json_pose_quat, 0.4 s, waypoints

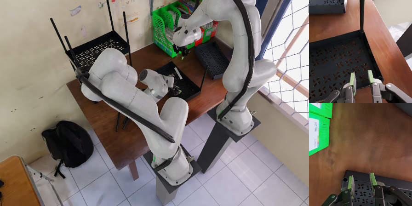R 572 -325 113, 3 -1 -100, -93 -36 -2, 37. L 327 -110 121, -15 -67 -73, -99 17 5, 30. Camera -285 499 1219, 46 -32 -83, -57 -82 -1
{"right": {"position": [0.572, -0.325, 0.113], "rotation": [0.005, -0.824, 0.567, -0.012], "gripper": 0.037}, "left": {"position": [0.327, -0.110, 0.121], "rotation": [0.295, 0.607, -0.704, 0.220], "gripper": 0.030}}

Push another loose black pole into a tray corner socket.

{"right": {"position": [0.522, -0.464, 0.129], "rotation": [-0.011, -0.913, 0.408, -0.006], "gripper": 0.036}, "left": {"position": [0.357, 0.037, 0.113], "rotation": [0.134, 0.739, -0.648, 0.124]}}
